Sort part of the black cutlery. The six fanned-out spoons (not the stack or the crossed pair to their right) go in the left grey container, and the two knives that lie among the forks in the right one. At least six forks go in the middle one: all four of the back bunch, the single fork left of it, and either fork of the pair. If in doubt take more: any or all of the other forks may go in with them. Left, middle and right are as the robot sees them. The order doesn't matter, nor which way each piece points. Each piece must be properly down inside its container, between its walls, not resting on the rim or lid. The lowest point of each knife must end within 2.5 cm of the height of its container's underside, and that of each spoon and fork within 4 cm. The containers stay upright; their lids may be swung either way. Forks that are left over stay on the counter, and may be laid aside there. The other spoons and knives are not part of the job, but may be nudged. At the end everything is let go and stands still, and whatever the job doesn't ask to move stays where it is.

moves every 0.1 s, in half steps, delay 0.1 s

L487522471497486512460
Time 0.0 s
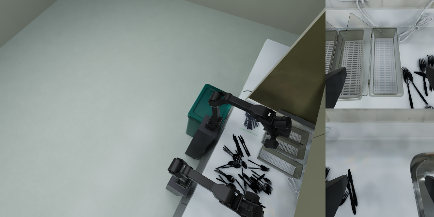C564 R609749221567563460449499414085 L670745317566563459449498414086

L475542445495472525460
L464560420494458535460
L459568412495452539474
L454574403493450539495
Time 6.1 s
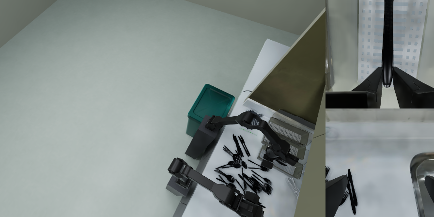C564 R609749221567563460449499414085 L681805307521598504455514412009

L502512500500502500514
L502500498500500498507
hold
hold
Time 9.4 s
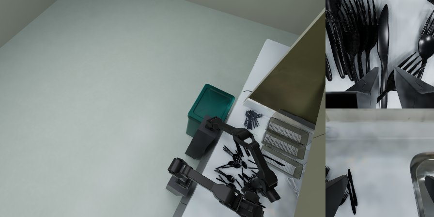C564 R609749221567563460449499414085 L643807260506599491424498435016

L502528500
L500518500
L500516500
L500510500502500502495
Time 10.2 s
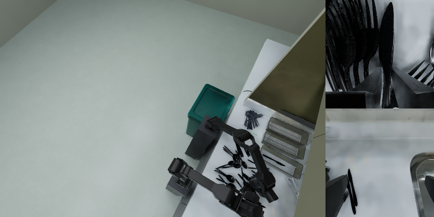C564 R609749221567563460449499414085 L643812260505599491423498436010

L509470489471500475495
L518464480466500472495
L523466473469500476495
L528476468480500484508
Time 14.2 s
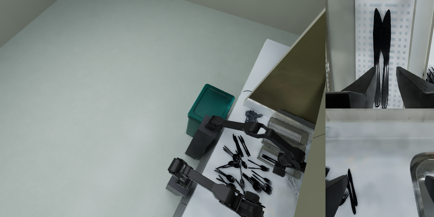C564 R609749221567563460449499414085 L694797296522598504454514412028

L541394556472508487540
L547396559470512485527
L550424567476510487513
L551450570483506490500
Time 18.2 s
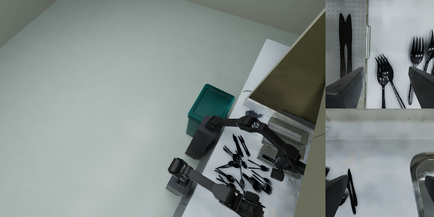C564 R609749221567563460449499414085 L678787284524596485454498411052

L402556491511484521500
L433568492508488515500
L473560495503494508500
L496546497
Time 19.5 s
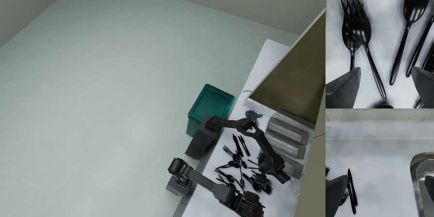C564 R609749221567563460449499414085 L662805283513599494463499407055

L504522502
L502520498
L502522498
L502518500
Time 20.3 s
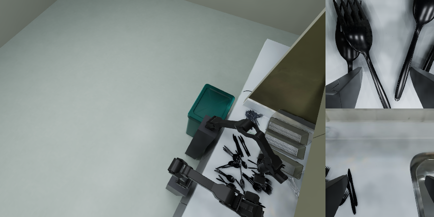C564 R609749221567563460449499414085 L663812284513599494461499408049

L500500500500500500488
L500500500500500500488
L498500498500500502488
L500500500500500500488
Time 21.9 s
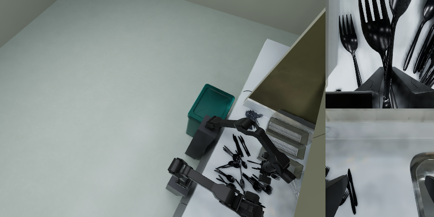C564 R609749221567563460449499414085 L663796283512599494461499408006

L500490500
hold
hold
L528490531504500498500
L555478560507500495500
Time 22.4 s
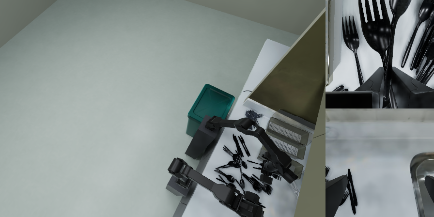C564 R609749221567563460449499414085 L664793284512599494461499408006

L579468587511500493500
L588466594513502490500
L590474598513502490500
L590482600513502492500
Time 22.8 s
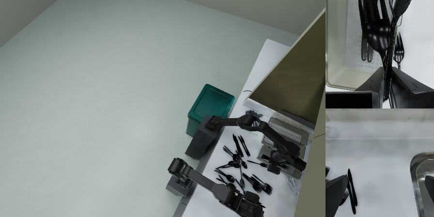C564 R609749221567563460449499414085 L679787300517599501460508409006

L588494598511502493500
L588498598511502493500
L581520585509502495500
L573538574509502495500
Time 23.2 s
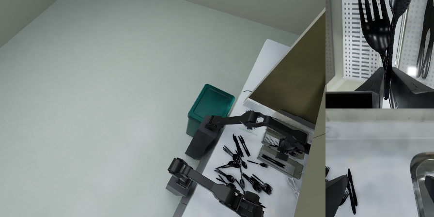C564 R609749221567563460449499414085 L697787319522597508460516410006

L548564547506500497500
L529576525
L517572508
L513560507
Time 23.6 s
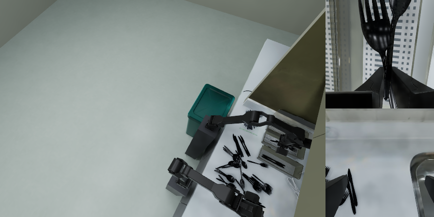C564 R609749221567563460449499414085 L706799328523597511460520411006

L506532503500502500514
L502512502500500500514
L500498500500500498510
hold
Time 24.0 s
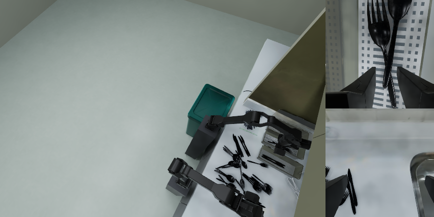C564 R609749221567563460449499414085 L707805328523597511459520411021

hold
hold
hold
L491466495
L483432492
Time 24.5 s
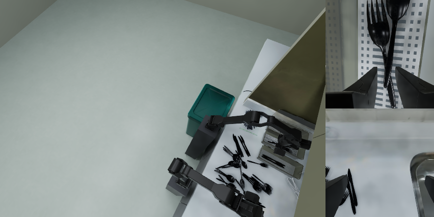C564 R609749221567563460449499414085 L707804328524596511459520411019

L471410473498502500500
L459414461
L449450424492506501540
L439484396488508501540
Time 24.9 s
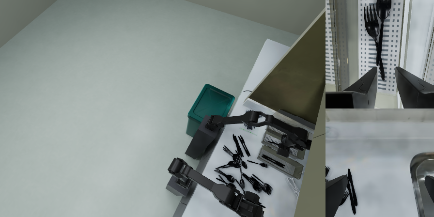C564 R609749221567563460449499414085 L701789322524597510458519411026

L436508383486510502532
L436510383488510501510
L436512383488510501500
L436510383488510501500
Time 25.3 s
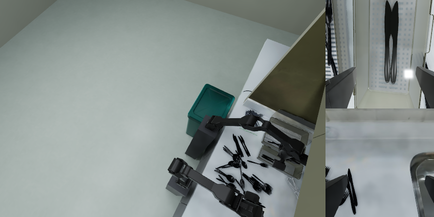C564 R609749221567563460449499414085 L688789299523597500452512413064

L435510381486510502500
L435510381486508502500
L440514384488508501500
L442518386488510501500
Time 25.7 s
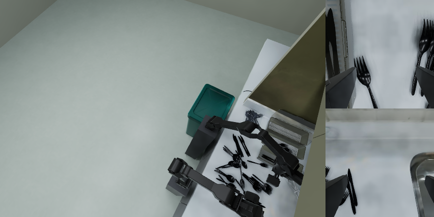C564 R609749221567563460449499414085 L675791275522597490447504416064

L461534410490508501500
L478550430492506501500
L496552462
L504544483
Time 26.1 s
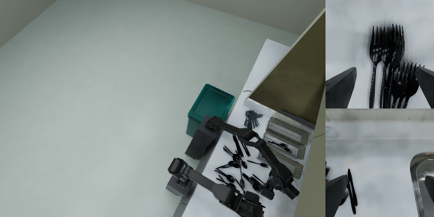C564 R609749221567563460449499414085 L668798259521596484442499418064

L505530495
L506524497
L504510500
hold
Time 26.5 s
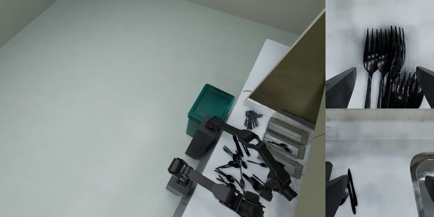C564 R609749221567563460449499414085 L668804258521596483443499418064

hold
hold
L507516495
L513532492502504500500
L511534495
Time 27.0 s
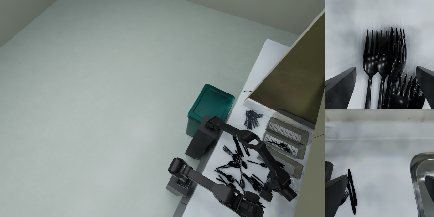C564 R609749221567563460449499414085 L669806257521596483442499418064

L508524497
L502516498
L500514498
L500510498498500500494
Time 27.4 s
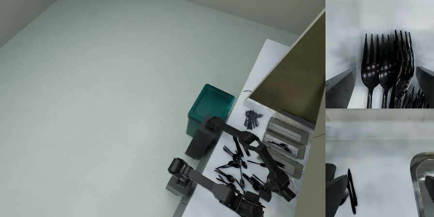C564 R609749221567563460449499414085 L671811257521596484441499419064

L500504500498498500494
L500502500500498500488
L502504504502500500488
L502502500500500500488
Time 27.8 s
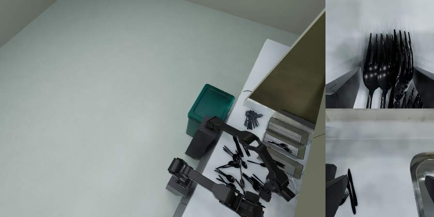C564 R609749221567563460449499414085 L670811256521596483441498419047

L502502502500498500488
L500502500500500500488
L500502500500500500488
L500502502502500500488
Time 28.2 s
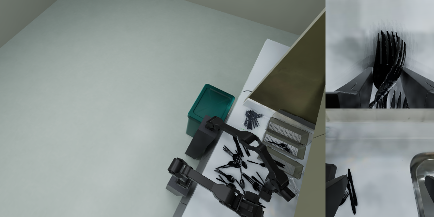C564 R609749221567563460449499414085 L671811256521596483441498419027

L500500500500500500488
L500500500500500500488
L498502500500500500488
L500502500500500500488
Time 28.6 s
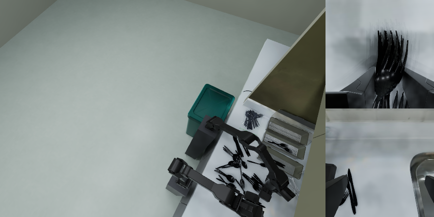C564 R609749221567563460449499414085 L671811256521596483441499419022

L500500500500500500494
L500470500496500498494
L500438498491500495494
L500416498489500491504
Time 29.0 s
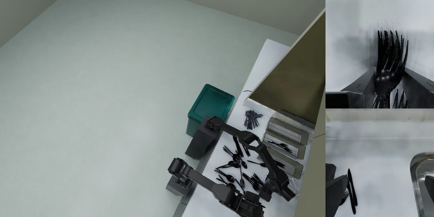C564 R609749221567563460449499414085 L671809257522596482442498419022

L502406496487500490500
L500416498487500491500
L502426498489500491500
L500460498493500495500
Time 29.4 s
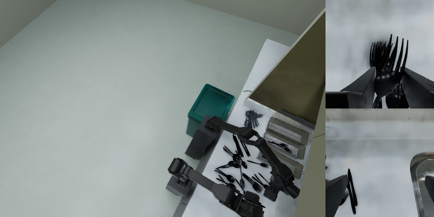C564 R609749221567563460449499414085 L671792256527593475441495419022

L500484498
hold
hold
L502494500
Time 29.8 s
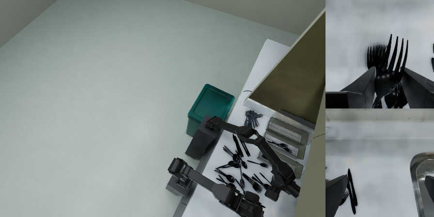C564 R609749221567563460449499414085 L671789256529592473441495419022

L502494500
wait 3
L520490532504498500500
L540480566508494499500
L562470595512490497500
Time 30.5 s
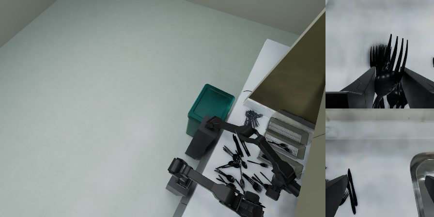C564 R609749221567563460449499414085 L673788259529592474442495418022

L567468607514488496500
L570470613514488496500
L570470611514488496500
L570478611514488496500
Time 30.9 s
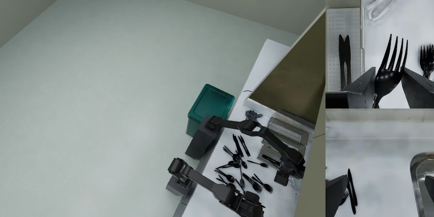C564 R609749221567563460449499414085 L687781280533593485449504414022

L567486609514488496500
L567494609513488494500
L567500609513488494500
L567508607514490496500
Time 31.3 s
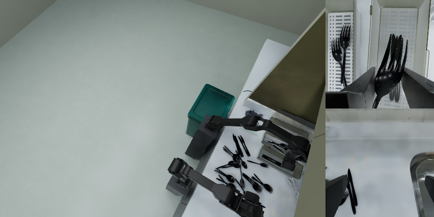C564 R609749221567563460449499414085 L701779302536593496457513411022

L567512605512490497500
L554538578510492501500
L538562552509496507500
L523578523508500513500
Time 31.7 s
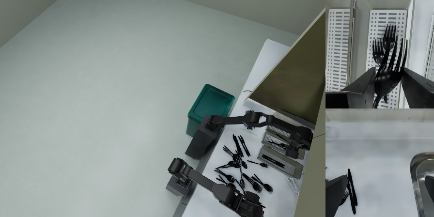C564 R609749221567563460449499414085 L713784320537593505462520410022

L516582512506500515500
L511568505505500511500
L508556503505500509500
L506530503503500506520
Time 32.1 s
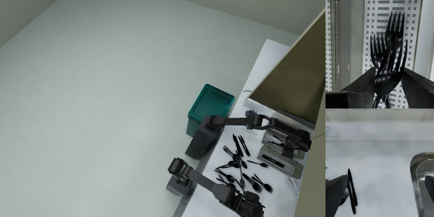C564 R609749221567563460449499414085 L715799323528596509460520410022

L502510502500500502520
L500500502500500500512
hold
hold
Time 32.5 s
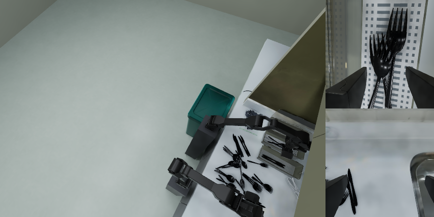C564 R609749221567563460449499414085 L716802323526596510460520410042

hold
L489464495497500494500
L478426488497502490500
L451424460493506493500
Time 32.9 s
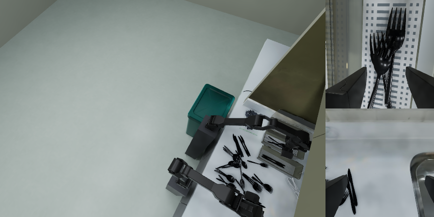C564 R609749221567563460449499414085 L714798322528595509460520411042

L428440436492508497500
L411478412491512505486
L404500401491516509486
L399512395491516511500
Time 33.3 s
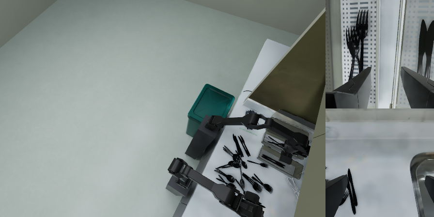C564 R609749221567563460449499414085 L700788309530596502454516412027

L399514395491516511500
L401510397491516511500
L401512397491516511500
L403514399491516509500
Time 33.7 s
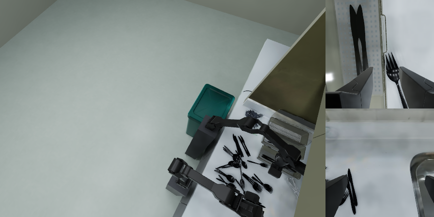C564 R609749221567563460449499414085 L680790288522597493444507418027

L404518401491514509500
L428538418493512509500
L452554435495508507500
L484556468
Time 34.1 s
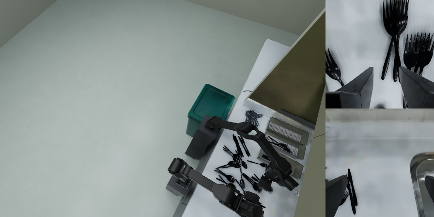C564 R609749221567563460449499414085 L663795269516598486437499423027

L500548486
L506530497
L504522498
L502512500
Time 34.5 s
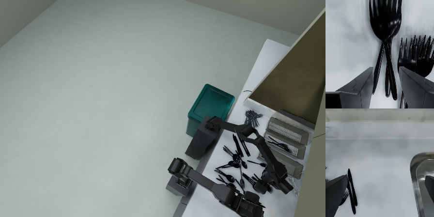C564 R609749221567563460449499414085 L662804266515598486436498423027

L502504500
L500500500
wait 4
L510506497
L520514496
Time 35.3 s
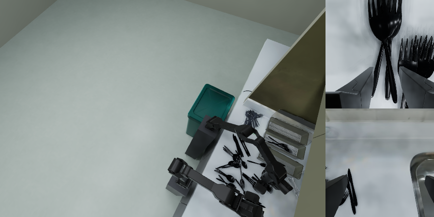C564 R609749221567563460449499414085 L662805266514598486436498423027

L518518496
L510520497
L502522496
L502524498
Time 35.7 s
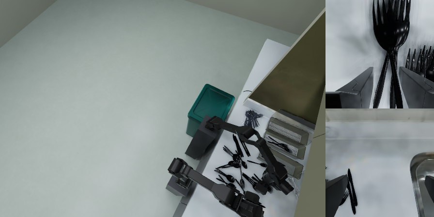C564 R609749221567563460449499414085 L665808265515598486436498423027

L500518500
L500514500
L500510500502500500494
L500506500502500500494
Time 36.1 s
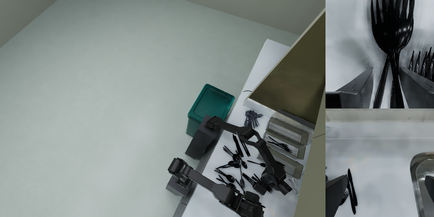C564 R609749221567563460449499414085 L665812265515598486436498423026

L500502500500500500488
L500502502500500500489
L500502502500500500490
L500502502500500502493
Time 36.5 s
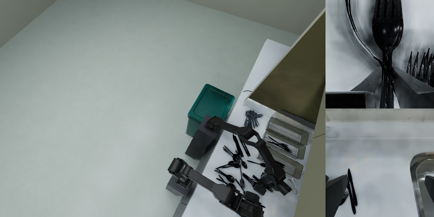C564 R609749221567563460449499414085 L665812265515598485436498423010

L500476502500500502494
L500448500500500500494
L500430498500500498495
L498424498500502500495
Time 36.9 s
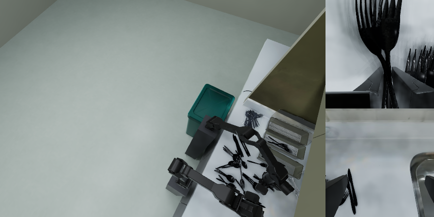C564 R609749221567563460449499414085 L665806265514598487436499423005

L500434498
L500444500
L500472498
L500490498498500500504
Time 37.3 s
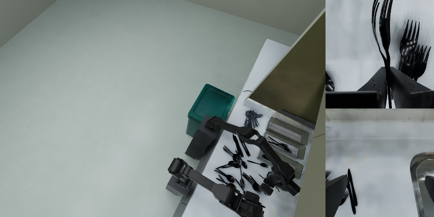C564 R609749221567563460449499414085 L666794265515598487436499423002

hold
hold
hold
hold
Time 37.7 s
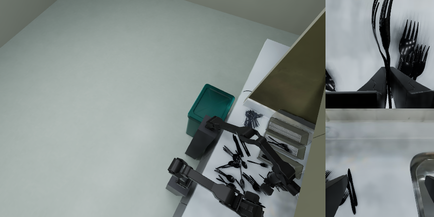C564 R609749221567563460449499414085 L666794265514598486436499423002

L522488532504496498500
L546480567507490495500
L568472597509486495500
L575472608511484495500
L578474610511484495500
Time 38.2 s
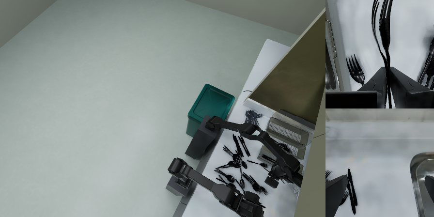C564 R609749221567563460449499414085 L675790278518598492441504419002

L578478610511484495500
L575486608511486495500
L576492610511486493500
L575502608509486493500
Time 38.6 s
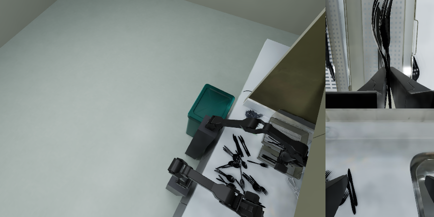C564 R609749221567563460449499414085 L691786301521598502450512414002

L573506606507488493500
L565526593507490493500
L560544579507490495500
L542566545506496499500
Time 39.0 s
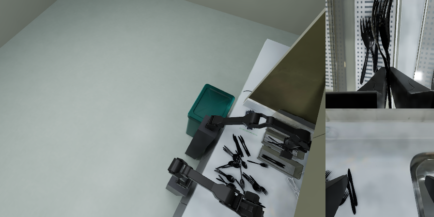C564 R609749221567563460449499414085 L706789321526596508458519411002

L527576523502498504500
L515572508
L513560507500500504500
L506532503500500502517
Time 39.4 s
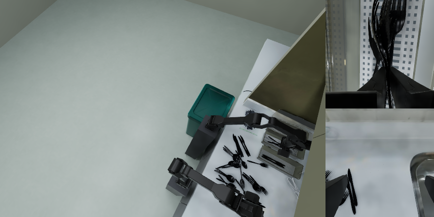C564 R609749221567563460449499414085 L711803326524596511460520411002

L502510500500502500517
L500502500500500500511
hold
hold
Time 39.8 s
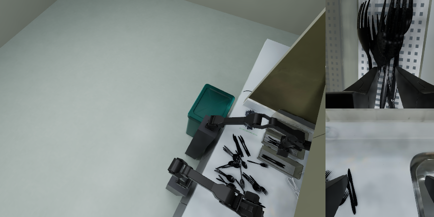C564 R609749221567563460449499414085 L711805326524597511459520411019

hold
hold
hold
hold
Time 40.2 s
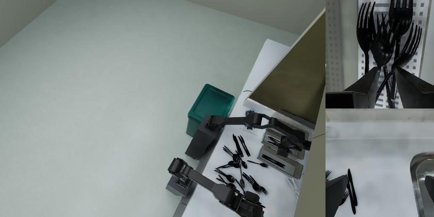C564 R609749221567563460449499414085 L711805326524597511459520411019

L491468495
L483432490500500496500
L467410478497504494500
L454412469498506496500
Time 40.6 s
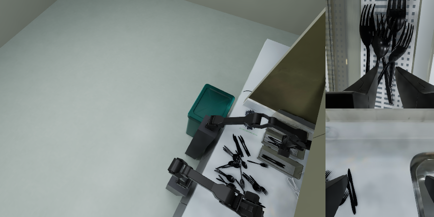C564 R609749221567563460449499414085 L709797325525596510459520411019

L431448444497512504500
L410482422493516509500
L399506413493520511500
L399510411493522513500
